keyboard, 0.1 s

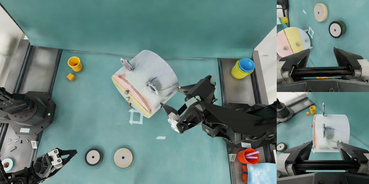R 105 561 199, -57 56 60, 72 0 69, 66. L -252 721 34, 65 67 36, -58 74 -32, 65. Camera 873, 0 93 37, 100 0 0

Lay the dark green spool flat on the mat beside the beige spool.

L> a1 r2 w1
